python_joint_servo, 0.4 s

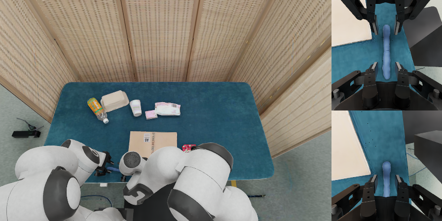R joints 37 20 19 -145 -5 178 116, 256 191 48, 5 25 -97, -98 19 0, 36. L joints -19 -3 35 -168 -39 150 107, 272 282 49, -7 -37 -93, -98 19 -1, 36. Camera 56 -16 1121, 48 -1 -88, 1 -100 2
right.servo_j([0.651, 0.345, 0.333, -2.537, -0.089, 3.104, 2.018])
right.gripper.move(0.036)
left.servo_j([-0.340, -0.050, 0.603, -2.936, -0.678, 2.625, 1.873])
left.gripper.move(0.036)

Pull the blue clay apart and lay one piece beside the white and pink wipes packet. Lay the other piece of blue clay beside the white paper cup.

right.servo_j([0.702, 0.398, 0.280, -2.525, -0.101, 3.150, 2.027])
left.servo_j([-0.369, 0.054, 0.587, -2.903, -0.859, 2.630, 2.017])
